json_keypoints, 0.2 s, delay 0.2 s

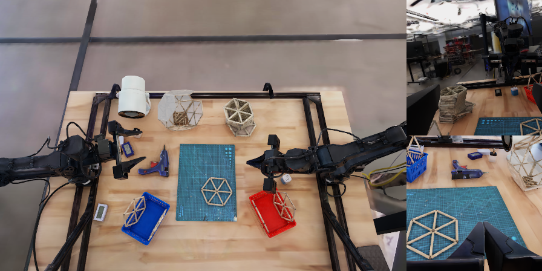R 8 -144 157, 20 88 -43, 98 -18 10, 0. L 42 215 236, 17 -98 13, -97 -19 -15, 80. Camera -305 15 1054, 42 0 -91, -1 -100 0
{"right": {"points": [-16.8, -249.2, 208.8, -2.2, -142.1, 155.8, 17.4, -145.7, 157.8]}, "left": {"points": [21.7, 331.9, 220.4, -5.9, 205.1, 227.9, 90.9, 224.2, 243.3]}}

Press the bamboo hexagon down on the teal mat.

{"right": {"points": [-34.6, -191.3, 199.5, -26.5, -104.5, 116.3, -6.8, -107.4, 117.7]}, "left": {"points": [21.6, 331.8, 220.4, -6.0, 205.1, 227.9, 90.7, 224.2, 243.3]}}
